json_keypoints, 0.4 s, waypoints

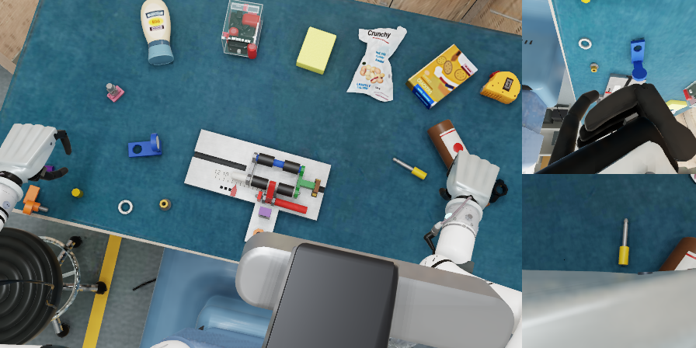R 452 -345 112, 9 33 -94, 96 -29 -1, 28, tips -31 80 135, -35 123 134, -30 80 72, -46 83 67, -64 89 60. L 324 418 191, 7 -56 -82, 99 11 1, 25, tips 34 80 133, 39 121 132, 32 81 71, 49 85 65, 65 90 57. Camera 194 1 1125, 19 4 -98, 20 -98 0
{"right": {"points": [441.1, -384.7, 224.4, 428.3, -338.1, 111.9, 474.8, -352.0, 111.3], "thumb": [-30.7, 79.9, 134.7], "index": [-35.2, 122.6, 133.9], "middle": [-29.5, 80.0, 72.2], "ring": [-46.4, 83.4, 66.5], "little": [-63.7, 88.9, 60.0]}, "left": {"points": [315.2, 485.4, 290.2, 346.0, 420.3, 191.6, 301.2, 415.3, 191.2], "thumb": [33.8, 80.2, 133.3], "index": [38.8, 121.3, 131.9], "middle": [32.0, 80.5, 71.3], "ring": [49.2, 85.4, 65.3], "little": [65.4, 90.0, 57.3]}}

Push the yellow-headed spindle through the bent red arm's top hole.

{"right": {"points": [475.2, -347.4, 154.8, 461.2, -308.5, 39.0, 511.3, -327.9, 38.9], "thumb": [-30.7, 80.1, 134.6]}, "left": {"points": [315.3, 485.7, 290.3, 348.8, 420.9, 191.7, 298.4, 415.2, 191.4], "index": [38.8, 121.2, 131.9], "ring": [49.1, 85.4, 65.2]}}
